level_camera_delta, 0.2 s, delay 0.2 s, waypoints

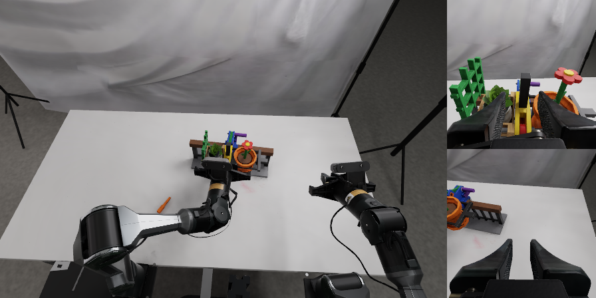R 294 616 334, -7 61 79, 100 2 8, 22. L 7 653 426, 14 21 97, 99 -5 -13, 39. Camera 910, 0 82 57, 100 0 0

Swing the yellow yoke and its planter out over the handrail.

R500494500504500499501 L500503500500500501499
